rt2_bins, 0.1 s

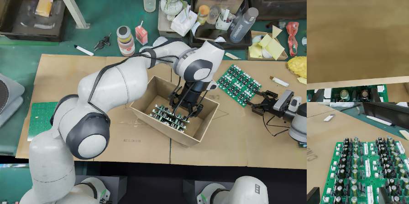R 518 -513 51, 57 65 -50, 75 -66 -1, 78. L 365 -106 197, -54 23 -81, -42 -91 3, 64. Camera 164 7 1073, 28 1 -96, 4 -100 0

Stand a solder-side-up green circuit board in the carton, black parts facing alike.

0 128 128 128 128 128 128 28 128 128 128 128 128 128 187
